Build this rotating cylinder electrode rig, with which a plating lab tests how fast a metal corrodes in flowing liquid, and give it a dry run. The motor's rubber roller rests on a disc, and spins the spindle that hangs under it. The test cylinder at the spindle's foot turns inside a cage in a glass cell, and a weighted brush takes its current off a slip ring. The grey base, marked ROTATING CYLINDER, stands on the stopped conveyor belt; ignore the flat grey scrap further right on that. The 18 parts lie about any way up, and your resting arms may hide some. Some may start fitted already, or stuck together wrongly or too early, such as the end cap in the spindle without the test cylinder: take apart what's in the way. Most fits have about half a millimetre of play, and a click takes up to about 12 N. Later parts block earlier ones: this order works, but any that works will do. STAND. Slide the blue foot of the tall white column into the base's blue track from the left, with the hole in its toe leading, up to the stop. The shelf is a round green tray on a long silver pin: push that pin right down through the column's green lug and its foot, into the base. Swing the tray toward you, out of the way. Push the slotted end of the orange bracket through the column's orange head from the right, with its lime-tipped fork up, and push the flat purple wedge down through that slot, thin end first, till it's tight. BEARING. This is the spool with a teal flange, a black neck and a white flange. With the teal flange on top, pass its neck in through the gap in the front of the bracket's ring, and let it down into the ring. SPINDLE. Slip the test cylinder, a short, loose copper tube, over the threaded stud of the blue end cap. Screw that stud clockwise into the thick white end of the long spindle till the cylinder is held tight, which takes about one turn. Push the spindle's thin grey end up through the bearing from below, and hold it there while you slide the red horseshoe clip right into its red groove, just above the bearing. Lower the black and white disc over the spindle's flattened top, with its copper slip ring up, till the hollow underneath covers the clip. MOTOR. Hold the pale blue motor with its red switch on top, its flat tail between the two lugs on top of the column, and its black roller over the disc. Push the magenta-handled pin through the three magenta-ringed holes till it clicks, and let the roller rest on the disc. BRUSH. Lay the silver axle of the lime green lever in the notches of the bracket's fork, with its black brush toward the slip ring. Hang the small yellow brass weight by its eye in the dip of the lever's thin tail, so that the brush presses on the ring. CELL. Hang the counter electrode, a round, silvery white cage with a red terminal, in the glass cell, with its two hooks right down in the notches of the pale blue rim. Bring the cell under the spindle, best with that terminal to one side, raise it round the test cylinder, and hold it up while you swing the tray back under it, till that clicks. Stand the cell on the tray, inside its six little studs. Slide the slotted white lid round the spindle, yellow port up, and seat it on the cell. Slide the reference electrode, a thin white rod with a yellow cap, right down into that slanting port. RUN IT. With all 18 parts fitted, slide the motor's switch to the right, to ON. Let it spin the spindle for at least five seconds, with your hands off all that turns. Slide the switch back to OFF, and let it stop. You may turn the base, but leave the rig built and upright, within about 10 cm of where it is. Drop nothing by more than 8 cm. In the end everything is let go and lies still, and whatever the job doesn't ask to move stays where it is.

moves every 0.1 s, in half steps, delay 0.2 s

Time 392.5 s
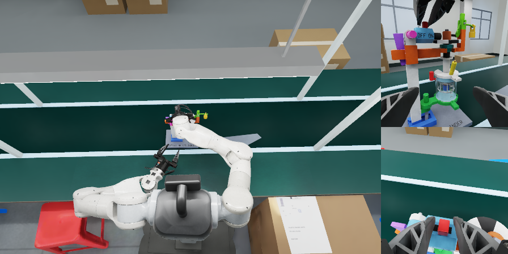C560 R477772429486565575598500519026e555750352 L471797386548506587588500452069e378754300

hold
hold
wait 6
R500500500500500500474
R500500500500500500474
R500500500500500500487
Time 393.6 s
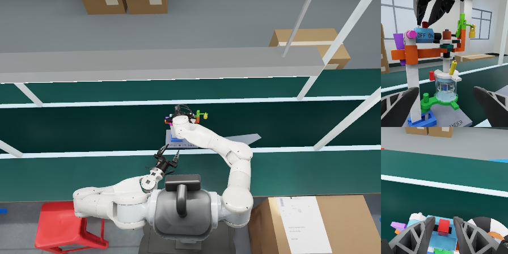C560 R477772429486565575598500519013e555750352 L471797386548506587588500452069e378754300

R500500500500500500488
R500500500500500500488
hold
hold
hold
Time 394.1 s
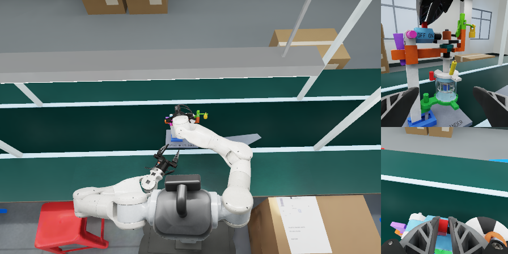C560 R477772429486565575598500519013e555750352 L471797386548506587588500452069e378754300

hold
hold
hold
R496500500
R488502500
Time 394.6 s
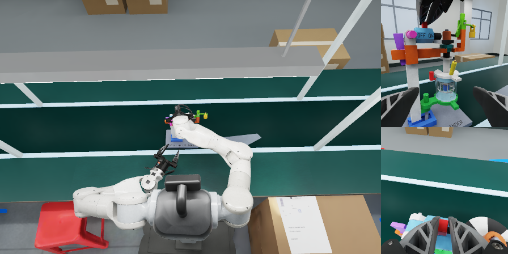C560 R477772429486565575598500519013e555750352 L471797386548506587588500452069e378754300

R484502500
R485502498
R485502498e493484508
R485502498e495482509
R491502500
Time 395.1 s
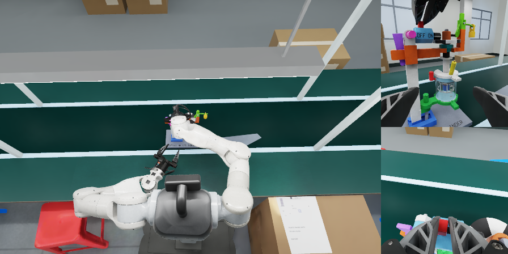C560 R474772429486565575598500518013e553749353 L471797386548506587588500452069e378754300

R496502500
R495502497
R495502497
R495502497
R495502497
R495502497
R495502497
R496502495500498500516
R496502495500498500516
R497502498500498500512
